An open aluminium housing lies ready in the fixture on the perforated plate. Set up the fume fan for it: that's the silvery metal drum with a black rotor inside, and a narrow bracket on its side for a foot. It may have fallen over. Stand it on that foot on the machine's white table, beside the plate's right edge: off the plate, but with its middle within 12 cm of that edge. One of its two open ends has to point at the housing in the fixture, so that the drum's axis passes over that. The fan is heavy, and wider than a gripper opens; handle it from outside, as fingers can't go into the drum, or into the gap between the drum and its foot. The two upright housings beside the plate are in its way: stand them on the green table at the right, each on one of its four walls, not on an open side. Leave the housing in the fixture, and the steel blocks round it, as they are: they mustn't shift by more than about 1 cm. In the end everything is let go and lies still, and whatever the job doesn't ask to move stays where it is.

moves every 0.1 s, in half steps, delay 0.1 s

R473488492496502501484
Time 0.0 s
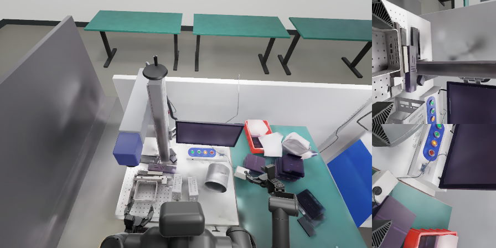C550 R610775390474556579594498533108e602753262 L442780343517529594598499482108e423725206

R447478483492504500484
R432466483492504500487
R457476491496502499494
R455478492498502498500
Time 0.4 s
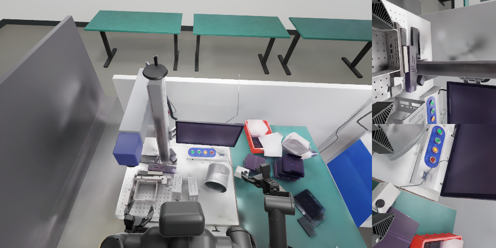C550 R600770387476560576595500530092e601755265 L442780343517529594598499482108e423725206

R443482482491504498500
R426474482491502498500
R454478494
R451482493498500498500
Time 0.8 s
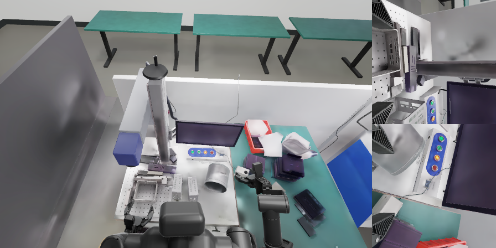C550 R589767384479565573596500528092e600756270 L442780343517529594598499482108e423725206

R443488482493504497500
R437482476491506496500e549454524
R452484478493506495500e541458517
R440484473491506496500e533466525
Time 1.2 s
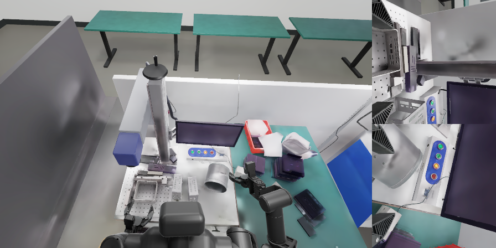C550 R580766382481567572597500526092e604751273 L442780343517529594598499482108e423725206

R430488473489506496500e541454519
R422494473487506497500e553434515
R450504479489504498500e546440504
R454514478489500496500
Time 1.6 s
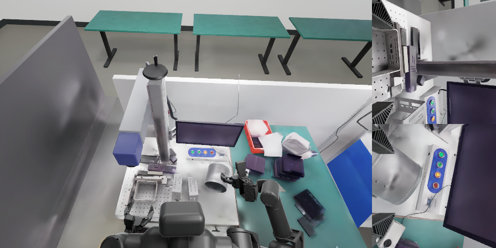C550 R567764378484572568598501522092e611743276 L442780343517529594598499482108e423725206

R444512478489504496500
R427512476489502496500
R453508484
R454510486496500499500
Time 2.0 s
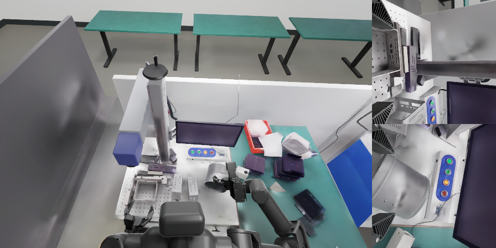C550 R556766374488576564598500518092e614737282 L442780343517529594598499482108e423725206

R443514484493504497500
R425518476490502500500e493492551
R447510485494500501500e506478534
R458514485495500497500
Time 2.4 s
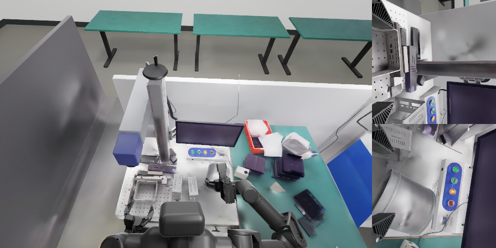C550 R545769370489579560599501516092e612738288 L442780343517529594598499482108e423725206

R447522483491502496500
R425526476490502500500e465524553
R450514487e488496536
R456518486494500499500
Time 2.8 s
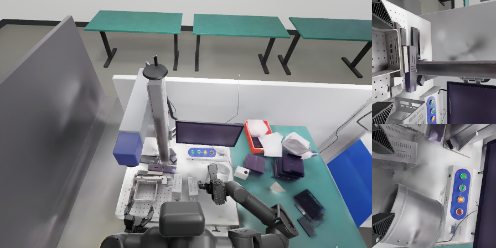C550 R535773367492582556599501514092e609739296 L442780343517529594598499482108e423725206

R449528485491504498500
R438532481491502498500e491460568
R460520489
R471516490497500497500
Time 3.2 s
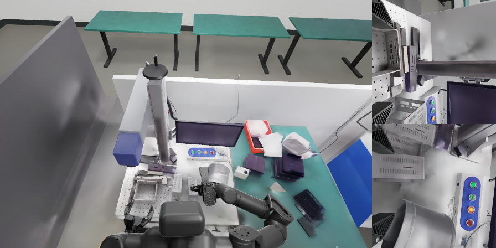C550 R526778364494585552599500511092e607735305 L442780343517529594598499482108e423725206

R469518491496502499500e487476540
R472518492496500499500
R476512495496500499500
R480510494e488482527
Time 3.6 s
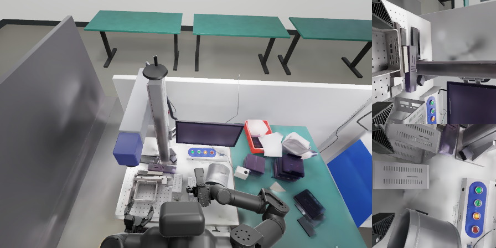C550 R520781362495587549600501510092e604731311 L442780343517529594598499482108e423725206

R485508495
R487508497500500498500
R487508497498502498500
R489508496e490484521
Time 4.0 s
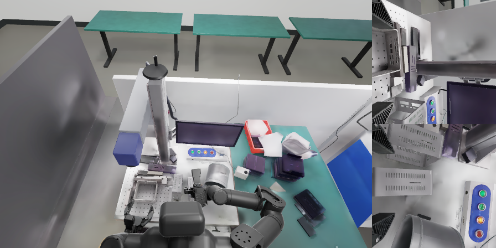C550 R517783361495588548600500509092e602730315 L442780343517529594598499482108e423725206

R489508496
R491504498
R496502499
Re502486508
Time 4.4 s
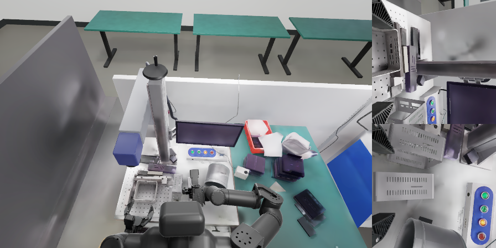C550 R515784361496588548600500509092e601728317 L442780343517529594598499482108e423725206

Re502486508
hold
hold
hold
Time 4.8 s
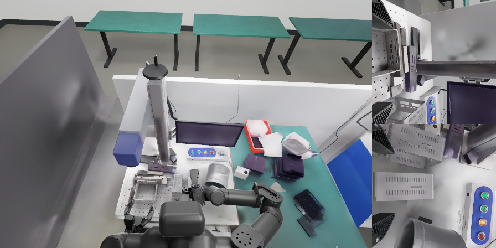C550 R515784361496588548600500509092e601727318 L442780343517529594598499482108e423725206

hold
hold
hold
hold
hold
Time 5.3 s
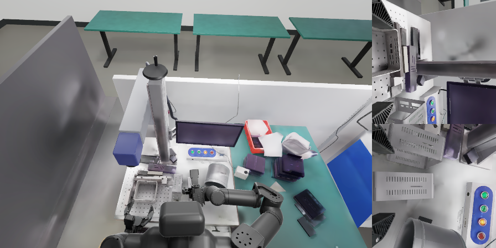C550 R516784361496588548600500509092e601727318 L442780343517529594598499482108e423725206

R497522513498502500500
R495538524
R497542523
R496536517
R497530513e491490514
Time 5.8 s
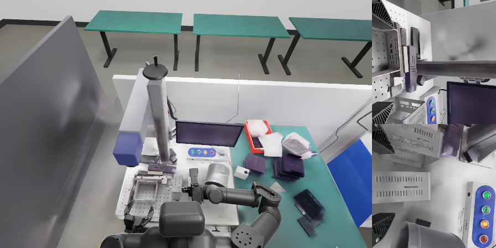C550 R515791366496588547600500508092e600728319 L442780343517529594598499482108e423725206

R496524509e493484516
R501516512
R500514510
R500514508
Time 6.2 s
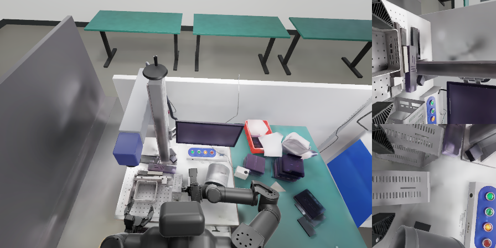C550 R515795368496588547600500508092e599727321 L442780343517529594598499482108e423725206

R497514507
R497516505e494490512
R498512502e494486512
R501504504500500500460
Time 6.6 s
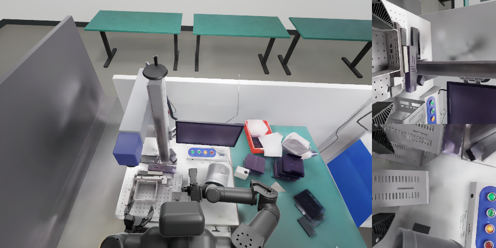C550 R514798369496588547600500508092e598726321 L442780343517529594598499482108e423725206

R498500502500502500460
R500500502500502500460
R498502500500500500460
R498502500500500500460
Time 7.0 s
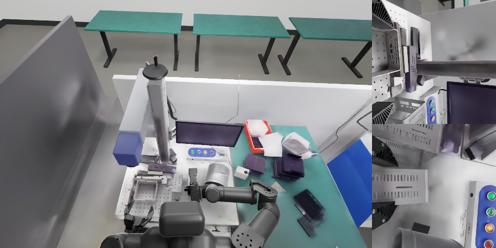C550 R514798369496588547600500507056e598726322 L442780343517529594598499482108e423725206

R500502500500500500460
R500502500500500500460
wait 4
R505466493
R509430488
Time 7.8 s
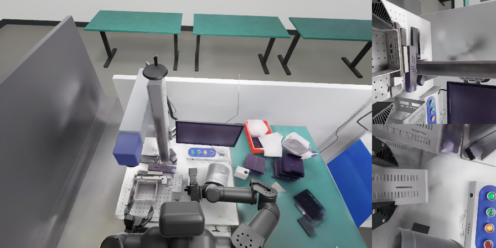C550 R515797367497589546600500507056e599724321 L442780343517529594598499482108e423725206

R524430478504494501490
R537452465504488501490
R546470450502486500490
R529480473502492500490
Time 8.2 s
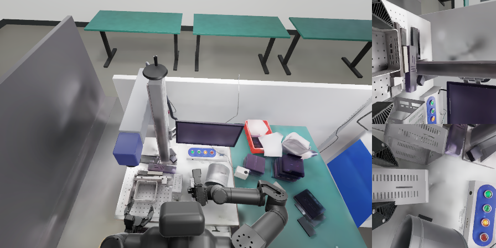C550 R522786359493588546599500515056e608718315 L442780343517529594598499482108e423725206

R530488470502494500490e532470470
R539492456500490500490e542466451
R551492447500488498490
R534492468502494500490
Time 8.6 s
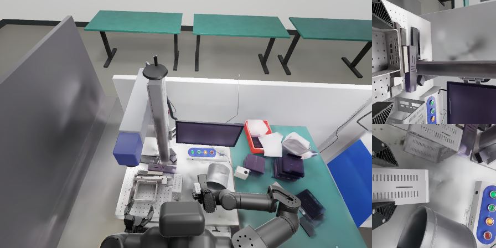C550 R528785352490589545598500521056e615713306 L442780343517529594598499482108e423725206

R536494471502494500490
R548494460502490500490
R561496453500490498490
R541494472500494500490
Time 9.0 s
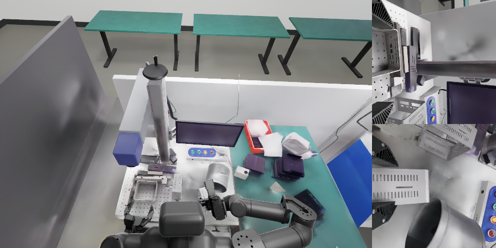C550 R537785344486589544596501528056e622708292 L442780343517529594598499482108e423725206

R545494481502494500490
R556494477502490500490
R572494473502490498490
R548492487503494497490
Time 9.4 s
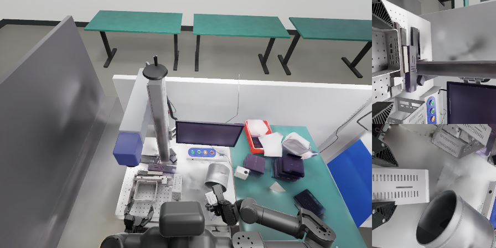C550 R547785338483589543594502535056e625701274 L442780343517529594598499482108e423725206

R552492492
R559492490502496500490
R577494488
R555494498
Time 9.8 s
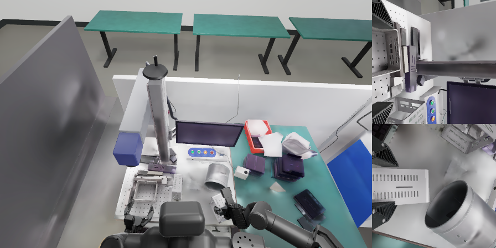C550 R559785335482589543593501537056e625694257 L442780343517529594598499482108e423725206

R555494500e486468448
R564494500e482464440
R581498496
R554498496
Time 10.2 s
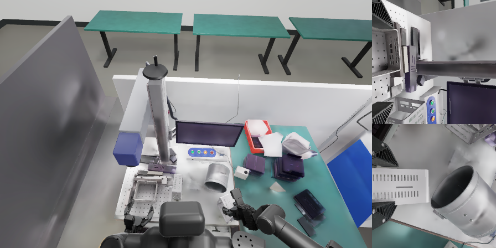C550 R571784334482588543593501537056e621689245 L442780343517529594598499482108e423725206

R553498498
R563496498
R582498498
R553498500
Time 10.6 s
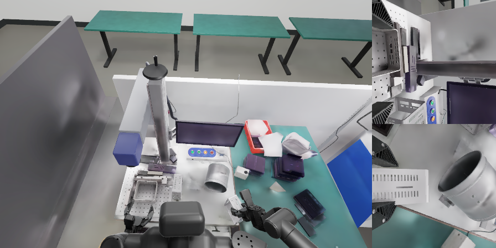C550 R582784333482588543593501538056e618686239 L442780343517529594598499482108e423725206

R551498499e487478480
R561498496e485474479
R581498496
R553498498
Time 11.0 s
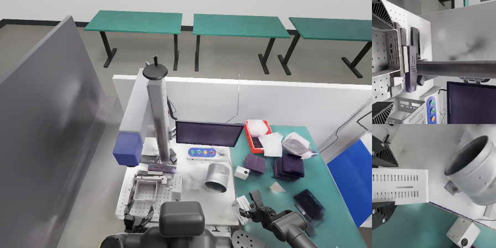C550 R593784332482588543593501538056e616683234 L442780343517529594598499482108e423725206

R551498499
R561498496
R579498496
R552500496
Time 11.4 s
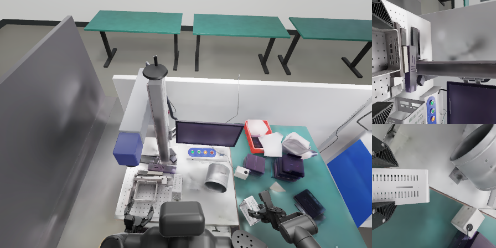C550 R605784331482588543593501538056e614682232 L442780343517529594598499482108e423725206

R551500497
R561498496
R579498496502504500490
R551500497
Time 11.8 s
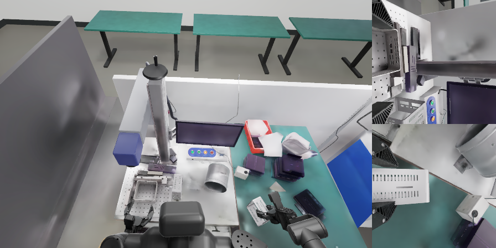C550 R617784330482588544593501537056e614681232 L442780343517529594598499482108e423725206

R551500497e502490508
R561498496500502500490e505490511
R579500494
R549498501
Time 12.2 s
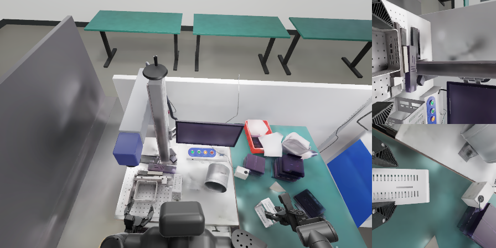C550 R630785329483588544594501535056e614680233 L442780343517529594598499482108e423725206

R549498499
R561500498
R577500497502504498490
R549500499
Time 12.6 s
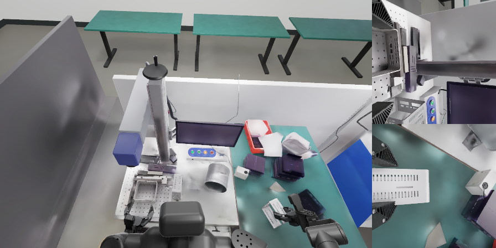C550 R642785327484588544594501534056e616682235 L442780343517529594598499482108e423725206

R547498499
R560498501
R578498499
R549498501
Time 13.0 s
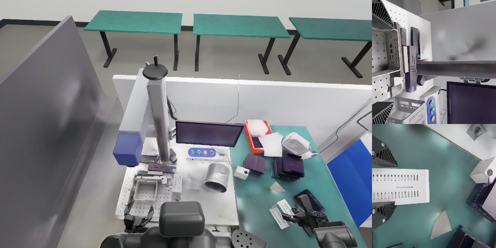C550 R654785326484588544594501534056e618684238 L442780343517529594598499482108e423725206

R548506501
R556514502502502500490
R565516497
R543510500e512508526
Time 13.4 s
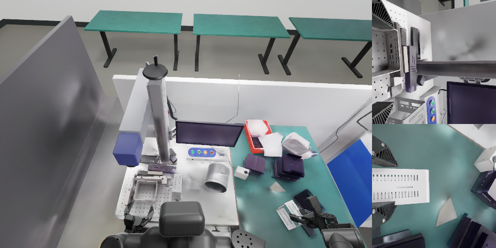C550 R664788326484588544595500533056e620687243 L442780343517529594598499482108e423725206

R523520503e510506524
R513528501
R508530500
R509522502
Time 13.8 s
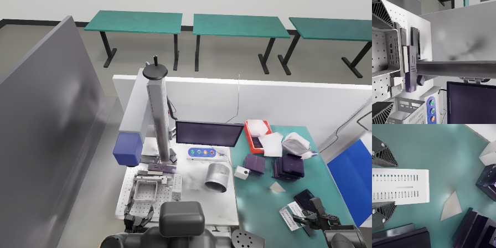C550 R667793325484588544594500533056e622689247 L442780343517529594598499482108e423725206

R505516505
R503508505
R501508506
R501508506
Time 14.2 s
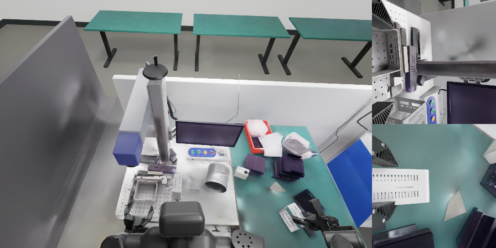C550 R668795325484588544595500533056e622690248 L442780343517529594598499482108e423725206

R499512506
R499512506
R499508506
R499506504
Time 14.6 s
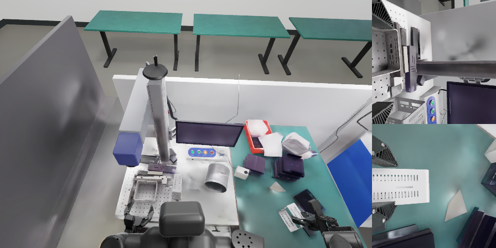C550 R668797325484588545595500533056e623691249 L442780343517529594598499482108e423725206

R499504504
R498504502
R498504502
R498504502
R498504502
R498504502
R498504502
R498504502500500500537
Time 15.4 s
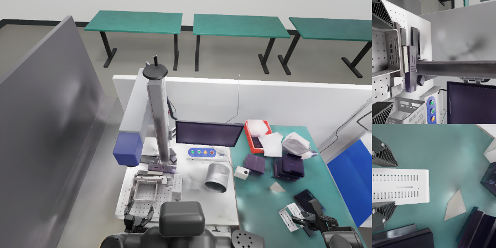C550 R668797326484588545595500533056e623691249 L442780343517529594598499482108e423725206

R497504503500500500537
R497504503500500500533
R500500502500500500516
R500498502500500500505
